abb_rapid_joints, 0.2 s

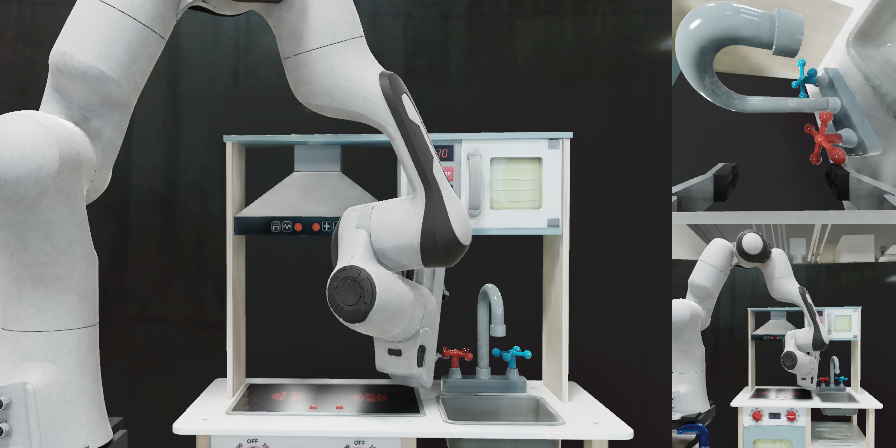R joints 5 27 14 -135 131 122 -35, 486 285 105, 45 85 -26, -13 -23 -97, 73. Camera 389 -884 282, -5 100 -2, 100 5 0
MoveAbsJ [5.1,27.2,14.0,-135.4,130.6,121.8,-35.0], vmax, fine, tool0;
g_MoveTo 72.7;

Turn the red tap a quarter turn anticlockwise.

MoveAbsJ [4.9,27.7,13.2,-134.5,128.0,121.3,-33.7], vmax, fine, tool0;
g_MoveTo 73.8;
